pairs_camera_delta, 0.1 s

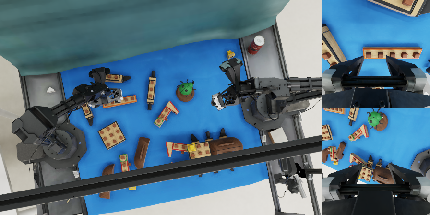R 232 -25 1154, -33 20 92, 86 -32 38, 66. L -244 -28 1390, 1 21 98, 98 -21 4, 54. Camera 1399, 0 -21 -98

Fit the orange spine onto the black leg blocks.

R: position x=-1 y=+2 z=+9 rotation rx=+0.5 ry=+1.9 rz=-0.4 grip=+1 | L: position x=-2 y=+4 z=+2 rotation rx=-0.1 ry=-0.4 rz=+0.0 grip=+1
